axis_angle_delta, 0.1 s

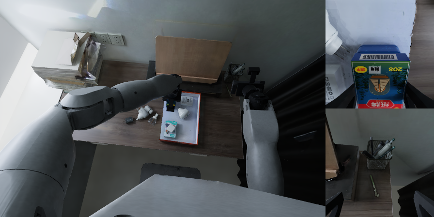R 595 -297 234, 79 -10 -61, -1 -99 15, 89. L 546 57 50, 0 1 -100, 1 100 1, 55. Base. Head 5 69. Camera 155 64 945, 35 4 -94, 10 -99 -1

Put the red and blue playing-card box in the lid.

right position: 0.0 0.0 0.0
left position: -0.1 -0.1 -0.1; rotation: -0.99 0.10 -0.08 0.2; gripper: 1.4
head: 0.0 0.1
